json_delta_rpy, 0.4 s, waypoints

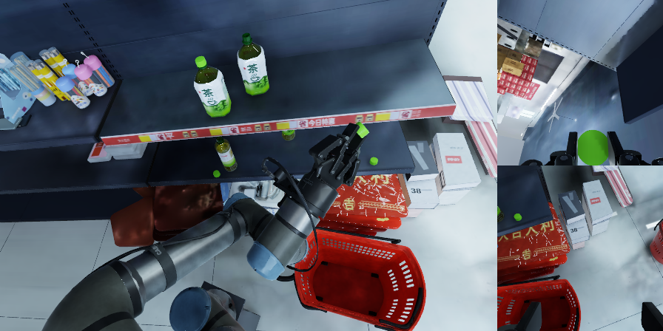R 376 -367 127, 49 0 -87, 1 -100 0, 88. L 423 13 225, 90 -32 31, -13 49 86, 29. Camera 71 0 674, 42 35 -83, 38 -91 -19

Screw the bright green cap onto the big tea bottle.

{"right": {"position": {"x": 15.0, "y": 81.3, "z": 29.9}, "rotation": {"roll": 11.7, "pitch": 19.9, "yaw": -2.3}}, "left": {"position": {"x": 0.0, "y": 0.0, "z": -0.3}, "rotation": {"roll": -0.1, "pitch": 0.0, "yaw": -0.1}, "grip": 0.00}}
